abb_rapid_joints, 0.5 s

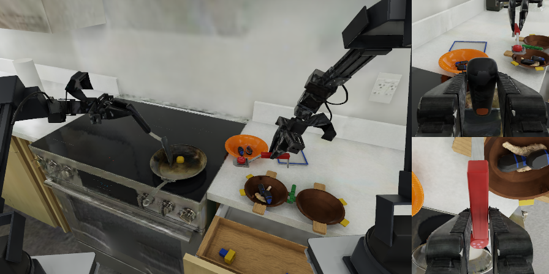R joints -3 26 19 28 45 71, 413 -241 130, 6 32 -94, -99 10 -3, 16. L joints 11 65 -43 -81 103 115, 548 208 235, -5 -100 -3, -100 5 0, 28. Camera -186 16 596, 84 -6 -54, -8 -100 0
T_ROB_R: MoveAbsJ [-2.7,25.8,18.5,28.2,44.8,70.7], vmax, fine, tool0;
T_ROB_R: g_MoveTo 15.9;
T_ROB_L: MoveAbsJ [10.9,64.7,-43.1,-81.2,103.3,114.9], vmax, fine, tool0;
T_ROB_L: g_MoveTo 27.6;

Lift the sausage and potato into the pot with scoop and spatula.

T_ROB_R: MoveAbsJ [-12.6,25.6,21.9,27.3,46.0,60.0], vmax, fine, tool0;
T_ROB_R: g_MoveTo 0.0;
T_ROB_L: MoveAbsJ [10.3,64.6,-42.9,-81.0,103.3,115.3], vmax, fine, tool0;
T_ROB_L: g_MoveTo 0.0;
